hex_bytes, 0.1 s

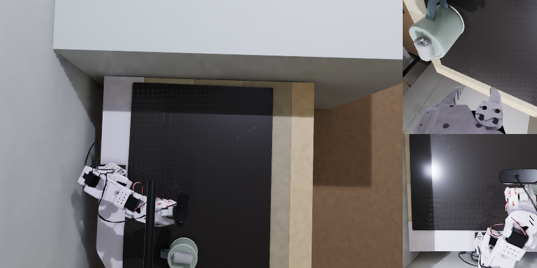R -69 1232 -165, 64 70 -32, -2 43 90, 42. Camera 1394, 0 100 5, 100 0 0

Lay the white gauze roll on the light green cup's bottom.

7F37F3806800800800A02
